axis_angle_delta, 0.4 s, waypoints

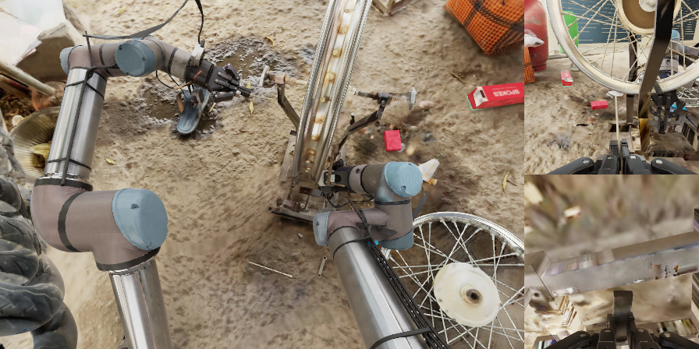R 611 -173 56, 19 50 -85, -94 35 0, 14. L 802 83 218, -13 -92 -36, -99 14 1, 4. Camera 365 -77 851, 29 11 -95, 15 -99 -7

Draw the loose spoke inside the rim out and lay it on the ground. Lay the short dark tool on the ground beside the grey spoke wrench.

right position: -1.3 -4.0 1.0; gripper: 0.0
left position: -6.9 0.4 -1.9; rotation: 0.95 -0.32 0.03 1.5; gripper: 0.0
